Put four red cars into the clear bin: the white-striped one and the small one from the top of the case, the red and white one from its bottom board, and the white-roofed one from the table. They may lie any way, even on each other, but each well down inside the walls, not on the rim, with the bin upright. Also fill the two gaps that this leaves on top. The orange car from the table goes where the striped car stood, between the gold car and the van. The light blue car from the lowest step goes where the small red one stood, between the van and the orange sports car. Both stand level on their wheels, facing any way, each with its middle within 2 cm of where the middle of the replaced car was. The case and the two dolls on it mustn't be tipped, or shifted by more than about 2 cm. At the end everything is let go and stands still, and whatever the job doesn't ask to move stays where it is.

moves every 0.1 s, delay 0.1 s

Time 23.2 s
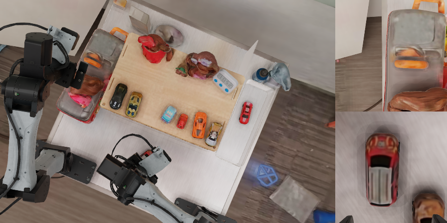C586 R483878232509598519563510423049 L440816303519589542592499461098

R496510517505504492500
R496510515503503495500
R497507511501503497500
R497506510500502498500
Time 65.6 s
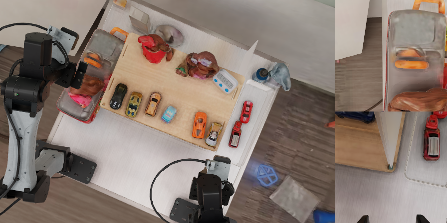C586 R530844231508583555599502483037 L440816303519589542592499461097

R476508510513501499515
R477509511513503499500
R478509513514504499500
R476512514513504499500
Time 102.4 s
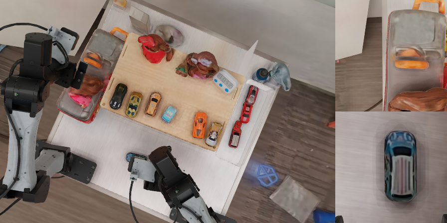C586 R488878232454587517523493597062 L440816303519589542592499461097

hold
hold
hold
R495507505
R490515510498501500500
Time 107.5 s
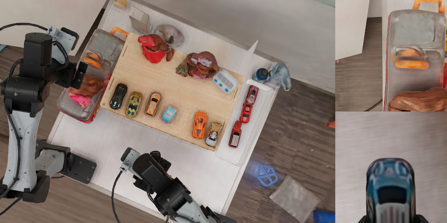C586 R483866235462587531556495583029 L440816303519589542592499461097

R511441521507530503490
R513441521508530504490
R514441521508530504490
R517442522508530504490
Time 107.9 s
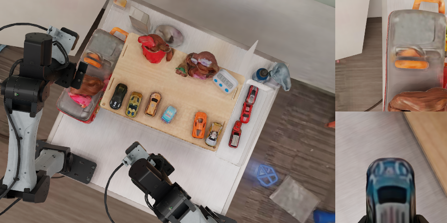C586 R486850239470586542576495565029 L440816303519589542592499461097

R519442523508530504490
R521446525507530503490
R523448526507530503490
R525451528507530503490
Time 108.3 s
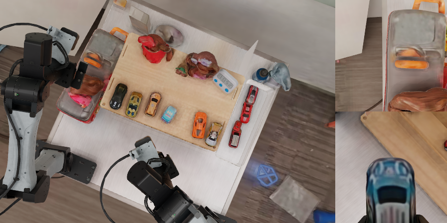C586 R491834243479583551590496543029 L440816303519589542592499461097

R529452529507530503490
R531456530506530503490
R531458531506530503490
R531463530505529503490
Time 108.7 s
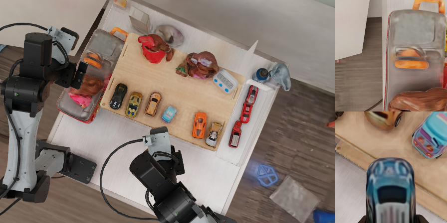C586 R499820251493581558599499513029 L440816303519589542592499461097

R532467529505529502490
R531475526503528502490
R529482524502528502490
R525497520500528502490
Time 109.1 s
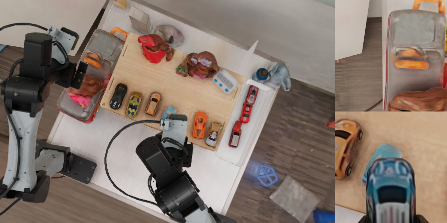C586 R505814258504581558599503489029 L440816303519589542592499461097

R520509516499528501490
R516515510497521498490
R514516507496514496490
R513516504496509494490
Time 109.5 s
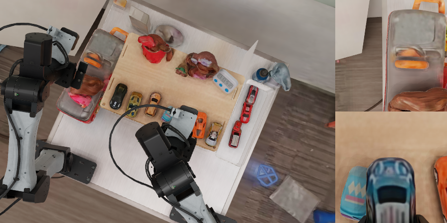C586 R508817261513584552595505468029 L440816303519589542592499461097

R512516503495506492490
R512514503496504492490
R511512503496503492490
R511510503497503493490
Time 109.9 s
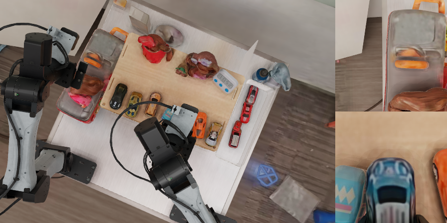C586 R509822261517586547593501464029 L440816303519589542592499461097

R510510504497503493490
R510509504497503493490
R509508504497503493490
R509507504498503493490
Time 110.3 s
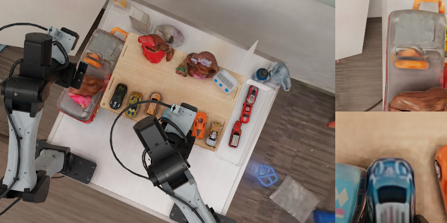C586 R509825261518588545593498464029 L440816303519589542592499461097

R510505504499503494490
R510503503499503494490
R509501504500502494490
R509501504500502494490
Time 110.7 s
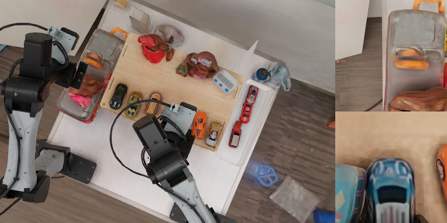C586 R509826261519588543593497464029 L440816303519589542592499461097

R509501504500502494490
R509501504500502494490
R508500503500502495490
R507499501500502497490
R504498501
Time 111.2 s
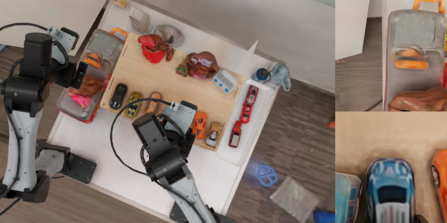C586 R511827262523587543593493463029 L440816303519589542592499461097

R502498501
hold
hold
hold
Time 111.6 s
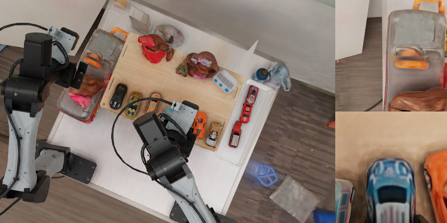C586 R512827262525587542592492462029 L440816303519589542592499461097

hold
R499498500
R499498500
R499498501
R499498501
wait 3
R499500500500499500514
R499501500500499500508
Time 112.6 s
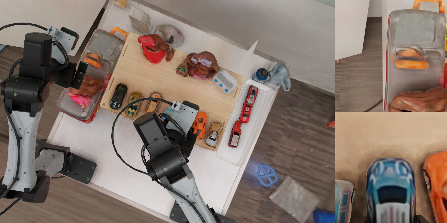C586 R512826262525587543592492462029 L440816303519589542592499461097

R499501500500499500507
hold
hold
hold
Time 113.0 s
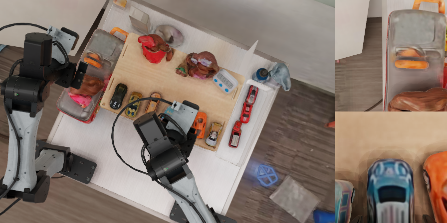C586 R512826262525587543592493462037 L440816303519589542592499461097

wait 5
R500488499504500502500
R499476499508500505500
R495467488512500506500
R491460477516499508500
R490466472514500506540
R494474477511503504540
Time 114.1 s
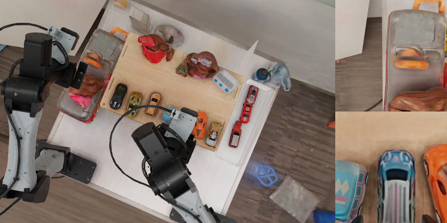C586 R509819258519584552594501465047 L440816303519589542592499461097

R497483484509504503540
R499487488507505502522
R501488488507504502510
R502489490506504502500
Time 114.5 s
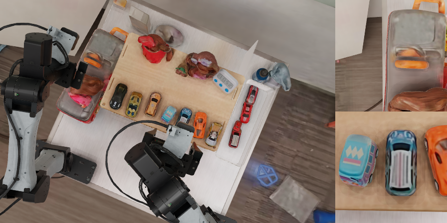C586 R506815253516581557594505466097 L440816303519589542592499461097

R502489491506504502500
R502491491505504501500
R501491491505503501500
R502491493504503501500
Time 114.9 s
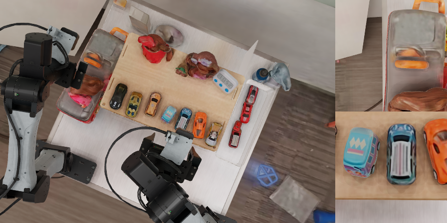C586 R505814250515579559594507466097 L440816303519589542592499461097

R504491495504503501500
R504492497504503501500
R504492498504503501500
R504492498503503501500
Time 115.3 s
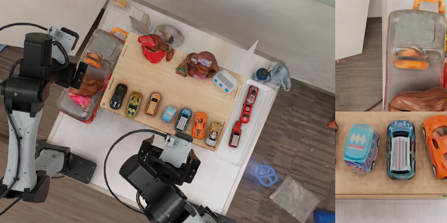C586 R505813249516579560593508465097 L440816303519589542592499461097

R504493498503502501500
R503493499503502501500
R502495499
R501497500
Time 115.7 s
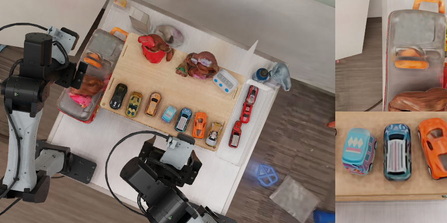C586 R506812248516577561593509464097 L440816303519589542592499461097

hold
hold
hold
hold
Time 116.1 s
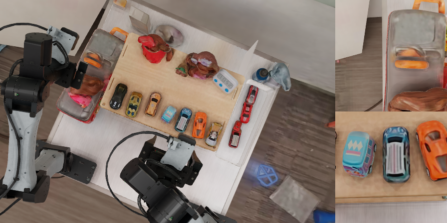C586 R506811248517577562592510463097 L440816303519589542592499461097

hold
hold
hold
hold
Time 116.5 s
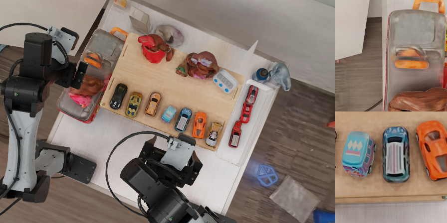C586 R506811248517577562592510463097 L440816303519589542592499461098

hold
hold
hold
hold
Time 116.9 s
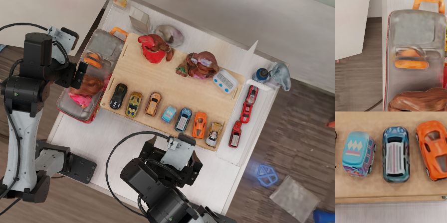C586 R506811248517577562592510463097 L440816303519589542592499461098

hold
hold
hold
hold
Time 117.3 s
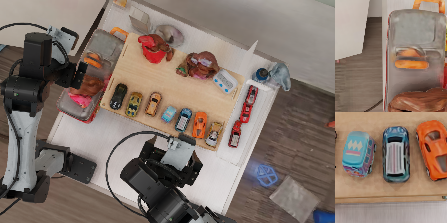C586 R506811248517577562592510463097 L440816303519589542592499461098

done
